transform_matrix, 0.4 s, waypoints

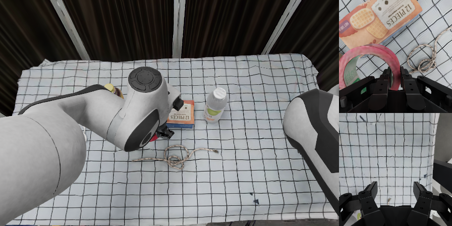R 412 -354 249, 0 0 -100, -100 -4 0, 63. L 459 38 122, 1 -1 -100, -59 -81 0, 14. Camera 194 -22 877, 40 3 -92, 4 -100 -1
right matrix: 0.042 -0.999 -0.004 0.412 -0.999 -0.042 0.000 -0.354 0.000 0.004 -1.000 0.249; gripper: 0.063
left matrix: 0.808 -0.589 0.010 0.459 -0.589 -0.808 -0.013 0.038 0.015 0.005 -1.000 0.122; gripper: 0.014

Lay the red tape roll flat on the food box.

right matrix: 0.043 -0.999 -0.004 0.412 -0.999 -0.043 0.001 -0.354 -0.001 0.004 -1.000 0.250
left matrix: 0.535 -0.845 0.002 0.534 -0.845 -0.535 -0.001 -0.014 0.002 -0.001 -1.000 0.090; gripper: 0.000
